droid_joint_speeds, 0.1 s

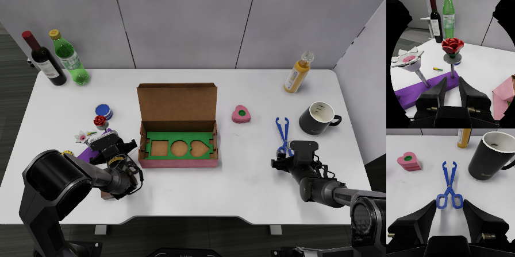R joints -2 94 -18 0 -26 -3, 316 -319 49, 71 -1 -70, -2 -100 0, 58. L joints -38 112 -30 -70 -59 13, 349 263 62, 79 41 -45, 46 -89 -1, 27. Camera -7 -13 853, 45 1 -89, 2 -100 0

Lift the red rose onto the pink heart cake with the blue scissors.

[-0.02, 0.01, 0.00, -0.03, -0.01, 0.01, 0.43, 0.00, 0.00, 0.00, 0.00, 0.00, 0.00, 0.74]
